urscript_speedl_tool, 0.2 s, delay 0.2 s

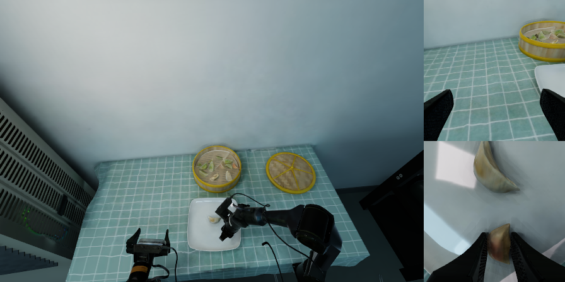R 48 931 285, -19 98 8, 67 7 74, 26. L -245 801 237, 1 34 94, 100 9 -4, 99. Camera 953, -2 75 66, 100 3 0

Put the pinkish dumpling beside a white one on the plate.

speedl(in_tool([-0.002, 0.000, -0.001, 0.00, 0.02, 0.01]), a=5) # right
rq_move(201) # right
speedl(in_tool([0.000, 0.000, 0.000, 0.00, 0.00, 0.00]), a=5) # left
rq_move(0) # left
